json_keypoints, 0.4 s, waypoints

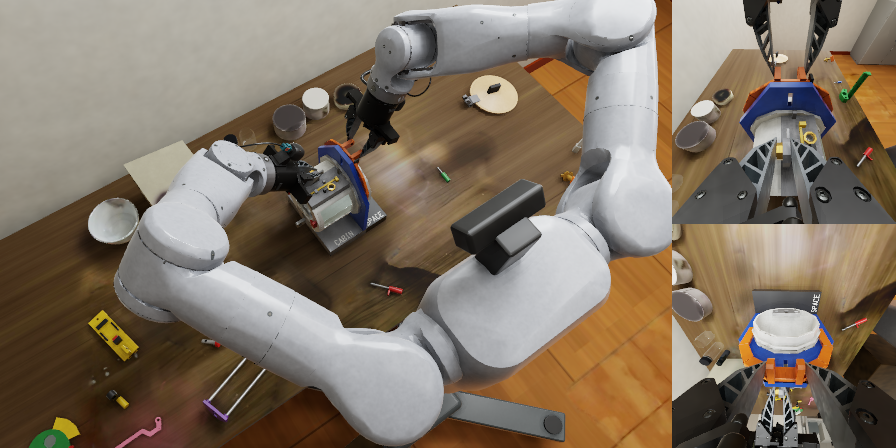R 429 -76 242, -1 40 -92, -100 -3 0, 40. L 437 25 210, 1 -73 -68, -100 -2 0, 14. Camera -34 286 1134, 35 -23 -91, -56 -83 0
{"right": {"points": [430.8, -124.2, 351.6, 459.4, -75.5, 241.5, 399.0, -77.2, 241.6]}, "left": {"points": [435.0, 112.8, 291.5, 419.6, 24.4, 210.0, 453.7, 25.1, 209.9]}}

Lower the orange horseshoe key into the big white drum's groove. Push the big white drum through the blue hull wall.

{"right": {"points": [430.7, -122.9, 342.5, 439.0, -76.3, 231.8, 419.0, -76.8, 231.9]}, "left": {"points": [435.6, 113.3, 291.2, 426.7, 24.9, 209.9, 446.7, 25.3, 209.8]}}
